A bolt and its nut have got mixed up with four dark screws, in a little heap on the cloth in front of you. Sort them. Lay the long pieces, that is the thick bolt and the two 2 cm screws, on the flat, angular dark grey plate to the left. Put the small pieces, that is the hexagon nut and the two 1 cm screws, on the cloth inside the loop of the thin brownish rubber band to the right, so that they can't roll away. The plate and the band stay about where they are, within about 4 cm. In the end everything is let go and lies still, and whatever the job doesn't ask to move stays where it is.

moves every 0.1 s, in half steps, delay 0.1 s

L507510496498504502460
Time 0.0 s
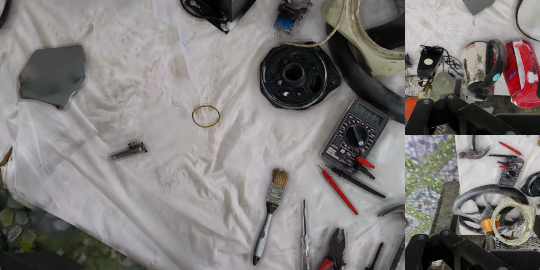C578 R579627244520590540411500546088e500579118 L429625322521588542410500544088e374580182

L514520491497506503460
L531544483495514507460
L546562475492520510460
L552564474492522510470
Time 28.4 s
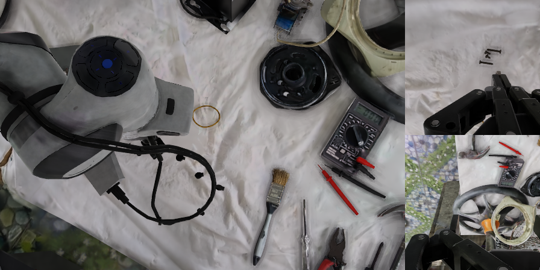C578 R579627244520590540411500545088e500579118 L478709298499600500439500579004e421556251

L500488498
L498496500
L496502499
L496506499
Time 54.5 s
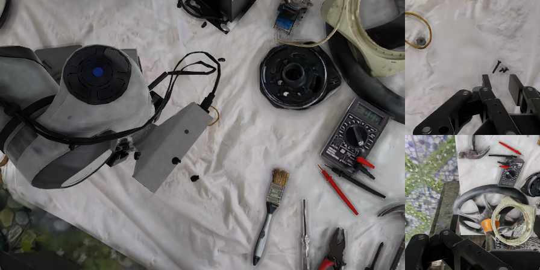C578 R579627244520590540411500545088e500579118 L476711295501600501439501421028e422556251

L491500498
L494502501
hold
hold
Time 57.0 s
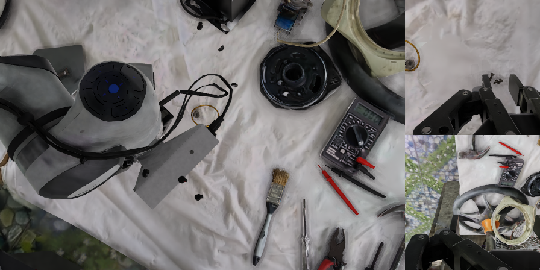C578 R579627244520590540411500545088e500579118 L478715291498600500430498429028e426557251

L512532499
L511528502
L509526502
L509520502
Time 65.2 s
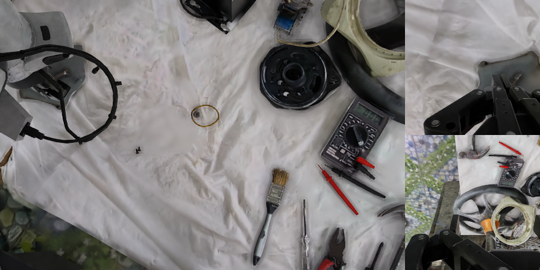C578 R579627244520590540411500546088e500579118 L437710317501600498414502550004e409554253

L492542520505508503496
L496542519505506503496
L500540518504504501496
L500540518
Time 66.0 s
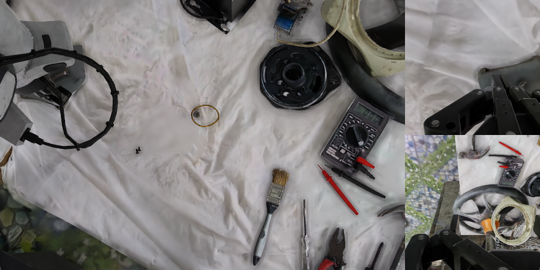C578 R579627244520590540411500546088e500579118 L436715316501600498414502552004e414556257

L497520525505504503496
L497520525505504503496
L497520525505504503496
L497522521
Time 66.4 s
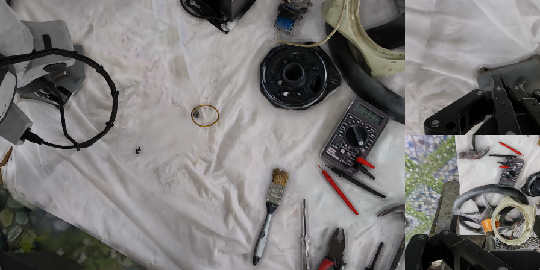C578 R579627244520590540411500546088e500579118 L436715317501600500415501552004e415556258

L495520513
L495516505
L496510501
hold
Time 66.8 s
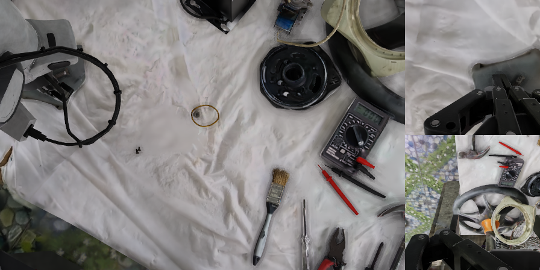C578 R579627244520590540411500546088e500579118 L436718319499600500415499553004e418558261

L500496498
L502492498
L502492498
L502492498
L502492498
L502492498
L502492498
L502492498
L501492496
L499494496
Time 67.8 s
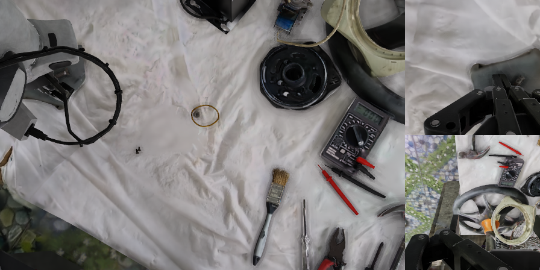C578 R579627244520590540411500546088e500579118 L436718320499600500415499553004e419558262

L499496494
L496500493
L496500491
L496502493
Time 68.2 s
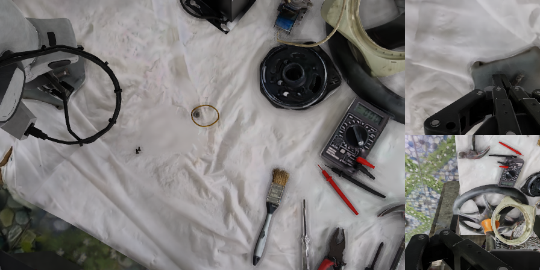C578 R579627244520590540411500546088e500579118 L436718320500600501415500553004e418558261

L497500497
hold
hold
hold
L500500500498500500514
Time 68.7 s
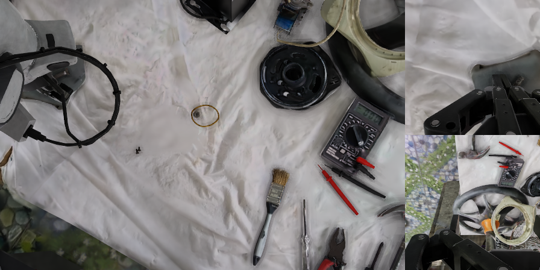C578 R579627244520590540411500546088e500579118 L436718319500600500415500553004e418558261

L500500500498500500509
L500500500500500500509
L500498502
L502488502500496500500
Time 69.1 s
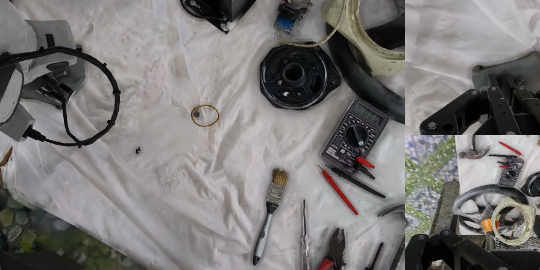C578 R579627244520590540411500546088e500579118 L436718319500600500415500553013e417557260

L502478502500492500500
L520462489500478500506
L543450474500464500506
L570460456500458498505
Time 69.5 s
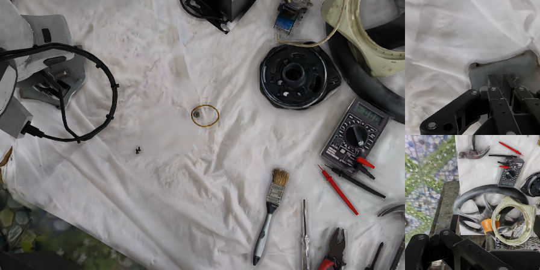C578 R579627244520590540411500546088e500579118 L436714319499600500412499547018e414556258

L583474442502456498500
L579490441502462498500
L579502441500464502500
L581506441500462502500
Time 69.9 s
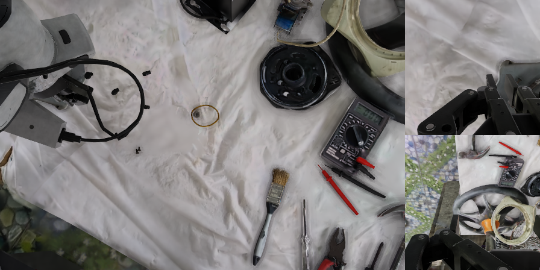C578 R579627244520590540411500546088e500579118 L447710312501600499404501529018e411554252

L576506448500464502500
L580506447500464502500
L580506447500464502500
L577508450500464502500
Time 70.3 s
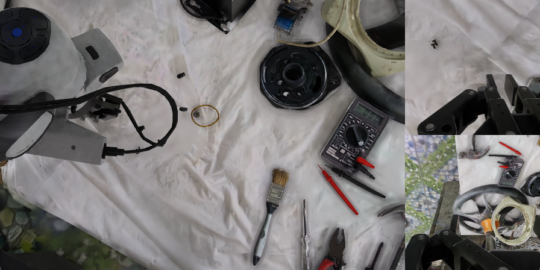C578 R579627244520590540411500546088e500579118 L458710304501600500401501512018e413554251

L572508455500466502500
L564508463500470502500
L557508471500474502500
L548510477498478502500
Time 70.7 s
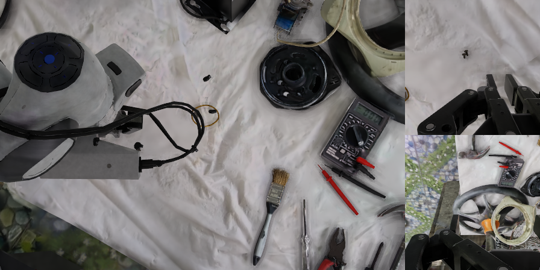C578 R579627244520590540411500546088e500579118 L466709298501600500400501499018e415554249

L543512480498482502500
L539514483498484502500
L531514485498486502500
L531516485498486502500
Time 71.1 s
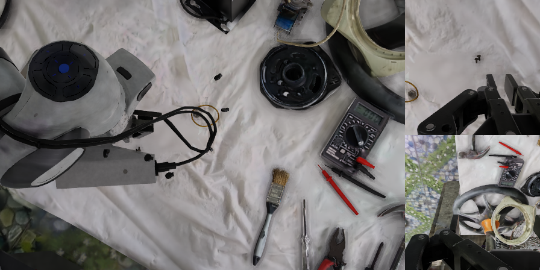C578 R579627244520590540411500546088e500579118 L469709296501600500400501494018e416554249

L531516485498486502500
L535516484498486502500
L535518482498486502500
L531518485499488504500
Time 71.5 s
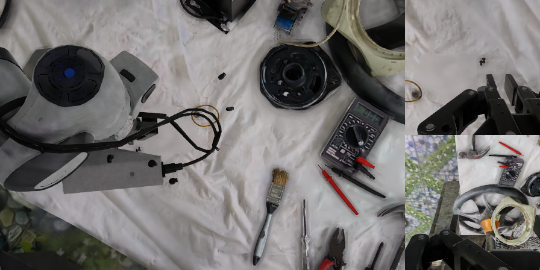C578 R579627244520590540411500546088e500579118 L471709295502600501401502490018e416554248

L526520488499490504500
L523520491499492504500
L519520494499494504500
L519520494499494504500
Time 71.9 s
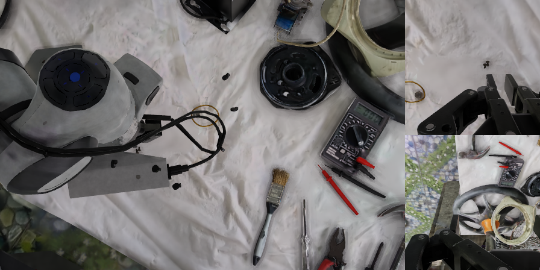C578 R579627244520590540411500546088e500579118 L472708294502600500401502489018e417554248

L520520496499494504500
L518520496499494504500
L512520497
L504516499
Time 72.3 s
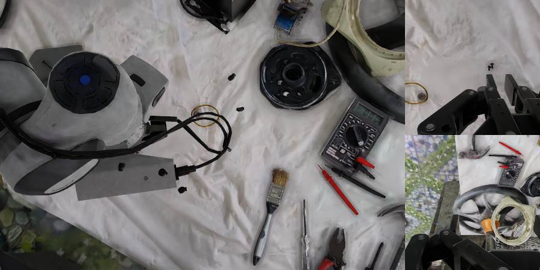C578 R579627244520590540411500546088e500579118 L474710293500600500401500486018e419555249

L500508500
hold
L498494500
L498492500
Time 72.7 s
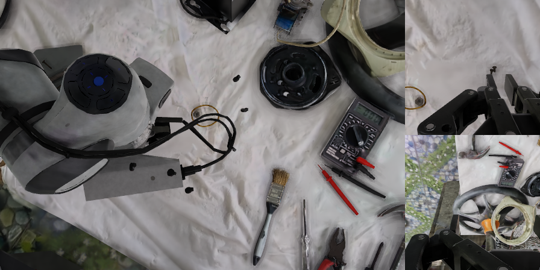C578 R579627244520590540411500546088e500579118 L474712293499600500401499486018e422556250

L498492500
L498492500
L498492500
L498492500
L498492500
L498492500
L498494498
L496496499
L493498497
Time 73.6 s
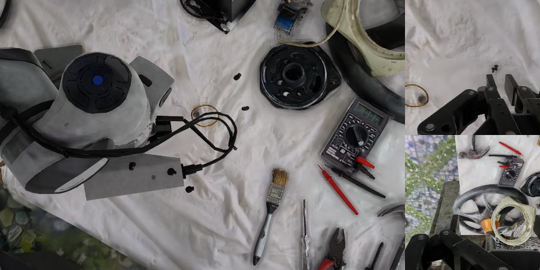C578 R579627244520590540411500546088e500579118 L475711294499600500401500485018e421555250

L493500497
L494502499
hold
hold
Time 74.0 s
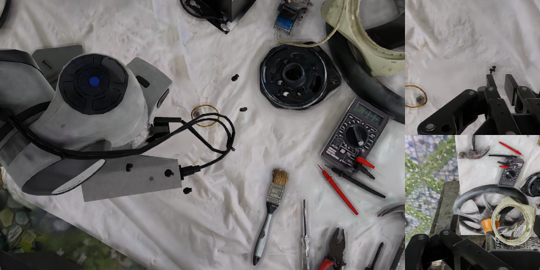C578 R579627244520590540411500546088e500579118 L474711293499600500401499485018e420555249

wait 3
L502504498
L503508493
L503518485
L505526478
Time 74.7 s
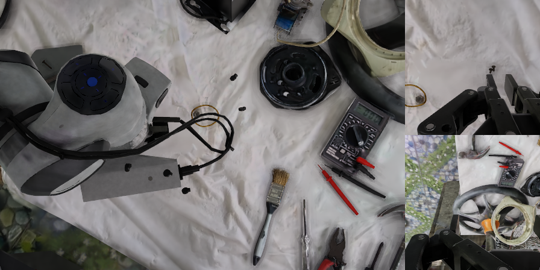C578 R579627244520590540411500546088e500579118 L474711293500600500401500485018e420555249

L507532476
L509536477
L509538484
L510542490
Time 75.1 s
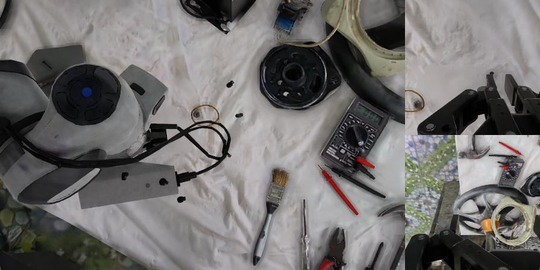C578 R579627244520590540411500546088e500579118 L474713291501600500401501484018e421556249

L509540494
L509538496
L509536496
L510534498
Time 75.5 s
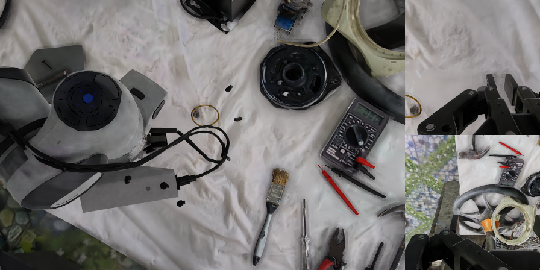C578 R579627244520590540411500546088e500579118 L473715290501600500401501484018e424556250

L512532497
L512530499
L512526499
L512524499
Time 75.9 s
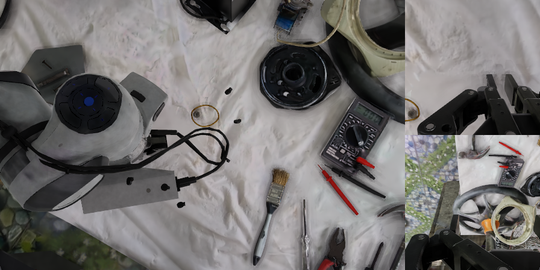C578 R579627244520590540411500546088e500579118 L473716290501600500401501484018e425557251

L513522501
L513522501
L511522502
L507518503
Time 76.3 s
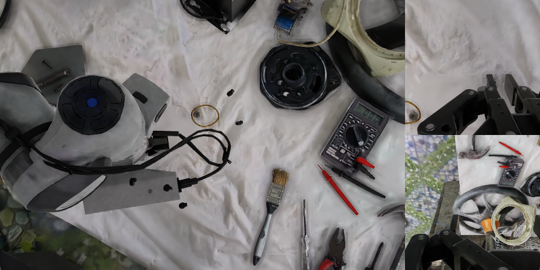C578 R579627244520590540411500546088e500579118 L474718290501600500401501485018e427558252

L502514502
L500506502
hold
L498496498
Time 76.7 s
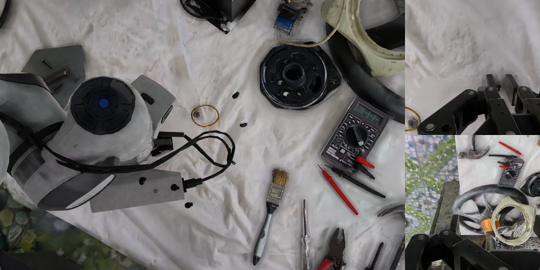C578 R579627244520590540411500546088e500579118 L475720290499600500401499486018e430559253

L498496498
L498496498
L498496498
L498496498
L498496498
L498496498
L498496498
L498496498
L498496498
L498496498
L498496498
L498496498
L498496498
L498496498
L498496498500500498482
L498496498500500498482
L500498498500502498483
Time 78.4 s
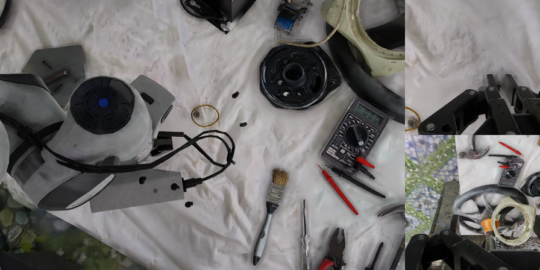C578 R579627244520590540411500546088e500579118 L475720290500600500401500485004e430559253

hold
hold
hold
L502494500
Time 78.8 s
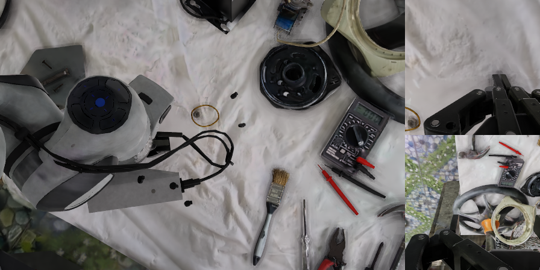C578 R579627244520590540411500546088e500579118 L475720290500600500401500486004e429559253

L500488500
L500474502
L500462502
L504450507
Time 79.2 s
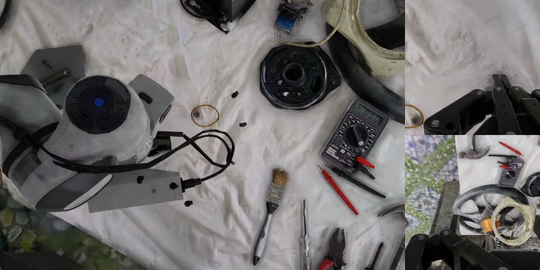C578 R579627244520590540411500546088e500579118 L476718290502600500401502486004e427558252

L505440515
L509444521
L511452522499496506496
L508470519501496506496
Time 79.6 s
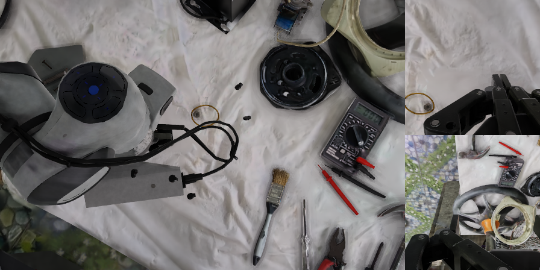C578 R579627244520590540411500546088e500579118 L477710291503600499401503488004e421555249

L503486516501496506496
L499496513502496508496
L496502511500496508496
L496502511500496508496
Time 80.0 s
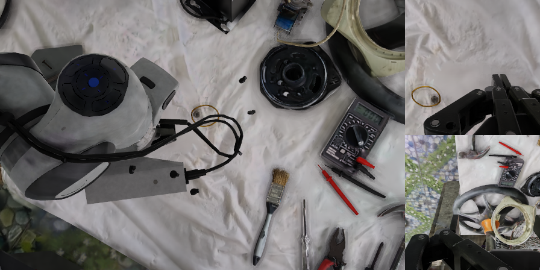C578 R579627244520590540411500546088e500579118 L478708292503600500401503488004e419555248

L496502511500496508496
L499500513501496506496
L502502508
L503504503
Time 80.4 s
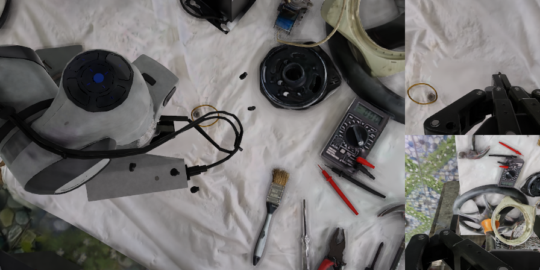C578 R579627244520590540411500546088e500579118 L477707293501600500401501486004e418555248

L504506499
L503506497
L503506497
L502506500
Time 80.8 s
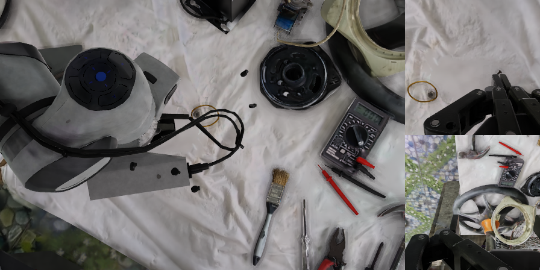C578 R579627244520590540411500546088e500579118 L478707293500600500401500485004e419555248

L500506500
L500506502
L500504502
hold
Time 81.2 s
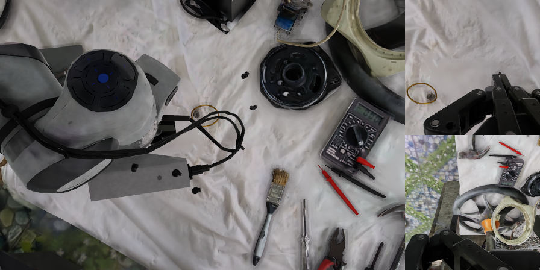C578 R579627244520590540411500546088e500579118 L477708293500600500401500486004e419555248

hold
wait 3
L512500506500498498496
L523500509500496498496
L549502520500488500496
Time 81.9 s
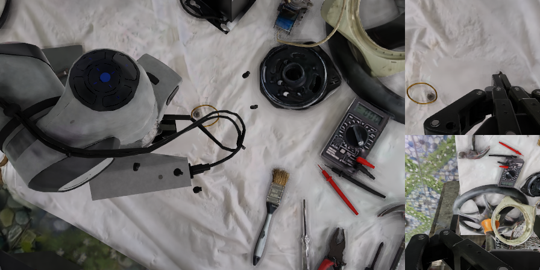C578 R579627244520590540411500546088e500579118 L478708294500600500401500485004e421555249

L572506527500480500496
L566508522498482500496
L575512524496480501496
L579514523494478501496
